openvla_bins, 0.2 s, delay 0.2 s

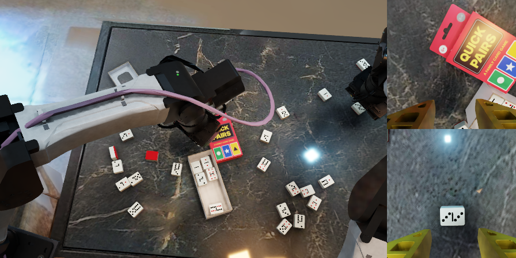R 417 -66 752, 30 18 94, 55 77 -32, 41. L 13 -3 697, 14 21 97, 73 64 -25, 35. Camera 729, 0 -37 -93

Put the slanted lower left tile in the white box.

128 128 128 128 128 128 112 123 108 144 129 127 120 92
